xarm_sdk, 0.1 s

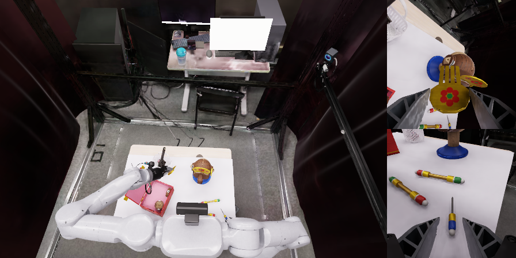R 155 -214 69, 74 41 -53, 48 -88 0, 29. L 364 151 312, 43 -61 -67, 19 -66 73, 50. Camera -105 -16 1518, 54 3 -84, 4 -100 -1
right.set_servo_cartesian([155.2, -213.6, 68.8, -179.8, -57.8, 28.5])
right.set_gripper_position(314)
left.set_servo_cartesian([364.2, 150.7, 312.3, 132.5, -9.7, 26.1])
left.set_gripper_position(538)

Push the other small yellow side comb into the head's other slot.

right.set_servo_cartesian([155.2, -213.4, 68.9, -179.8, -57.7, 28.5])
right.set_gripper_position(307)
left.set_servo_cartesian([369.6, 125.8, 298.6, 132.1, -3.1, 32.2])
left.set_gripper_position(77)
